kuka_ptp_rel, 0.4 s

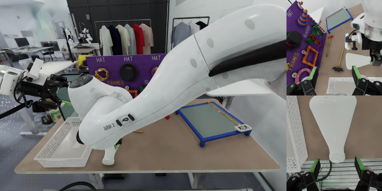R joints 45 19 23 -105 -20 125 78, 303 162 95, 17 0 -98, 0 -100 0, 76. L joints -54 -72 51 -157 3 140 85, 395 289 309, 32 -80 -50, -90 -9 -43, 76. Camera -74 -17 558, 88 2 -48, 1 -100 -4

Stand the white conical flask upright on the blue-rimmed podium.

R: PTP_REL {A1 0.67, A2 3.06, A3 -1.03, A4 -0.59, A5 -2.62, A6 2.95, A7 2.31}
R: GRIP(76.3)
L: GRIP(75.6)
